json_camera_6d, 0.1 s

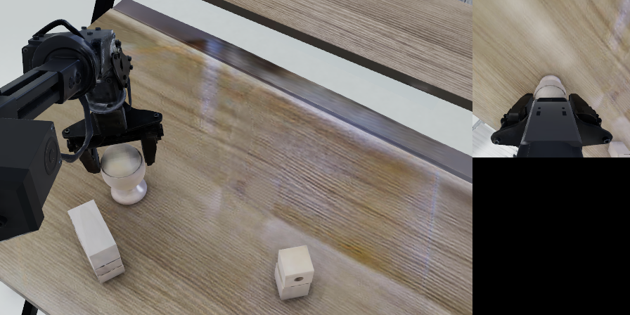R -127 -3 654, 1 58 81, 98 -18 12, 50. Camera 593, 0 -60 -80
{"arm": {"position": [-0.127, -0.003, 0.654], "rotation": [-0.214, -0.794, 0.568, 0.977, -0.177, 0.120], "gripper": 0.050}}

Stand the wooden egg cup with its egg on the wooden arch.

{"arm": {"position": [-0.129, 0.005, 0.662], "rotation": [-0.225, -0.787, 0.575, 0.974, -0.184, 0.129], "gripper": 0.050}}
